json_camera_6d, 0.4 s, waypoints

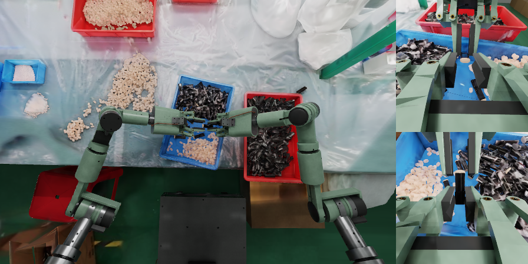R 55 -23 764, -68 6 73, 5 -99 13, 14. L 11 -27 755, 87 8 48, -3 99 -12, 22. Camera 834, 0 -12 -99
{"right": {"position": [0.055, -0.023, 0.764], "rotation": [-0.734, -0.128, -0.667, 0.051, -0.990, 0.133], "gripper": 0.014}, "left": {"position": [0.011, -0.027, 0.755], "rotation": [0.485, -0.089, -0.870, -0.030, 0.992, -0.119], "gripper": 0.022}}

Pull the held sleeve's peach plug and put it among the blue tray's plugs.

{"right": {"position": [0.052, -0.021, 0.762], "rotation": [-0.735, -0.133, -0.665, 0.055, -0.989, 0.137], "gripper": 0.000}, "left": {"position": [0.010, -0.026, 0.754], "rotation": [0.492, -0.089, -0.866, -0.030, 0.992, -0.119], "gripper": 0.003}}
